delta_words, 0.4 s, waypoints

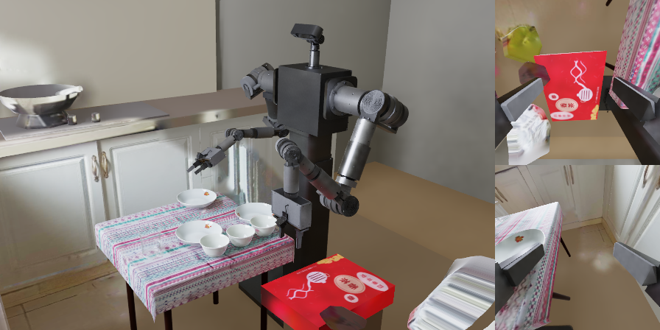R -262 796 2096, -71 44 -54, -51 20 84, 80. L 142 761 1365, 1 100 1, -57 0 82, 80. Camera 878, 0 34 94, 100 0 0

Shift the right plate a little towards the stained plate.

R right 14 down 15 near 45 tipnear 13 cw 5 tipright 26 L left 2 away 1
